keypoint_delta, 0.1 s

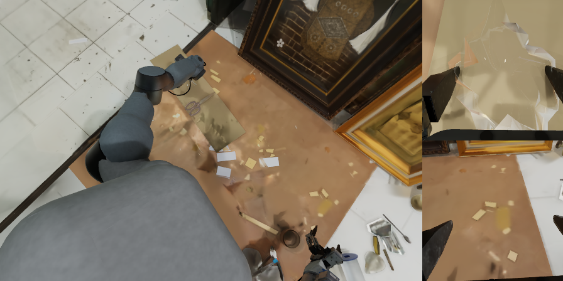R 460 959 -108, 57 55 62, 74 0 -67, 101. L -175 1186 711, -31 91 26, 65 0 76, 86. Camera 1199, 0 96 28, 100 0 0

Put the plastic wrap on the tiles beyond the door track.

L500500501480500477520500524
